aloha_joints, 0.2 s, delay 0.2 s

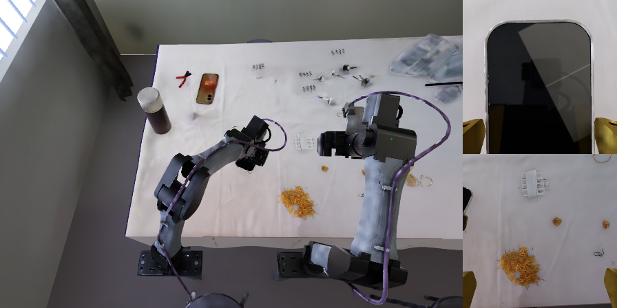R joints -13 78 98 -82 -5 -10, 280 -278 313, 47 -1 -88, -2 -100 0, 92. L joints -37 116 85 -35 -4 -10, 386 -41 68, 36 -18 -92, -44 -90 0, 76. Camera -82 14 950, 46 2 -89, 1 -100 -1
[-0.641, 2.027, 1.483, -0.615, -0.071, -0.168, 0.81, -0.223, 1.354, 1.705, -1.440, -0.091, -0.178, 0.99]

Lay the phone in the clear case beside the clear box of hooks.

[-0.683, 2.267, 1.897, -0.788, -0.148, -0.314, 0.68, -0.223, 1.354, 1.705, -1.440, -0.091, -0.178, 1.00]
